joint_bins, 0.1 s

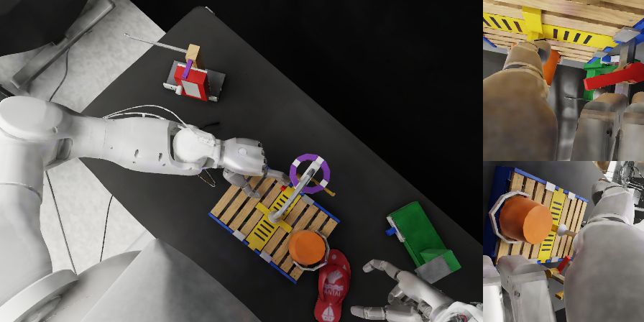R joints 114 -70 -28 101 -55 48 -8, 348 -230 242, -63 37 -69, -76 -8 65, 94, tips -57 -47 198, -57 -158 195, -19 -80 96, 0 -82 92, 20 -87 81. L joints 57 -53 3 92 -113 -22 10, 401 63 109, 5 -61 -79, 86 -37 35, 62, tips -50 67 200, -50 140 200, -17 78 100, 1 80 93, 21 83 84. Camera 261 25 998, 15 14 -98, 68 -73 0

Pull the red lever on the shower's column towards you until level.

128 128 128 128 128 128 128 255 128 128 128 128 128 128 128 128 128 128 128 128 128 128 128 126 129 127 126 127 125 128 162 128 128 128 128 128 128 128 128 128 128 128 128 128 128 128
